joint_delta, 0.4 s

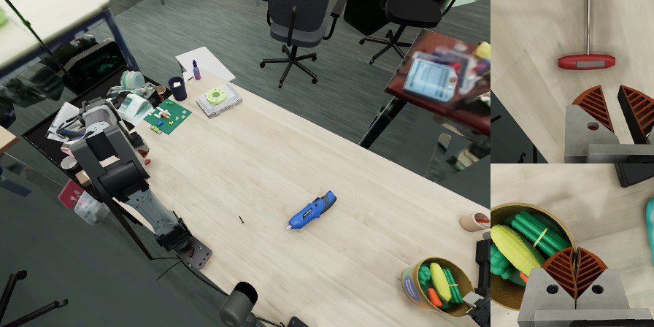R joints -44 91 79 -58 -12 -26, 290 -474 154, 38 -7 -92, -26 -96 -3, 4. L joints 69 105 81 -63 2 4, 132 573 83, 6 5 -100, 91 -42 4, 20. Camera 3 -5 807, 40 29 -87, 57 -82 0

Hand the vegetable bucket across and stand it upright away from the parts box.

R487506466518473489496 L509525503513484492501
